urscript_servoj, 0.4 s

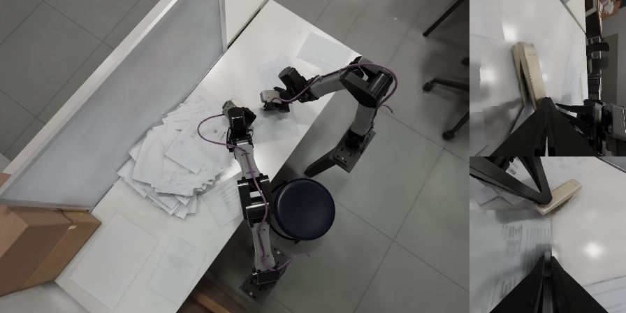R joints -1 108 41 9 -30 -39, 372 -234 19, 48 50 -73, 73 -69 1, 8. L joints -43 143 102 3 21 -53, 426 -163 47, 29 -76 -58, -13 -64 76, 0. Camera 204 217 1166, 13 -17 -98, -80 -60 0
servoj([-0.0240, 1.8797, 0.7146, 0.1623, -0.5296, -0.6832]) # right
rq_move(231) # right
servoj([-0.7470, 2.5023, 1.7720, 0.0541, 0.3668, -0.9271]) # left
rq_move(255) # left

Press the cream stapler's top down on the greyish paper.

rq_move(255) # right
servoj([-0.7396, 2.5337, 1.6973, 0.1245, 0.3712, -0.9199]) # left
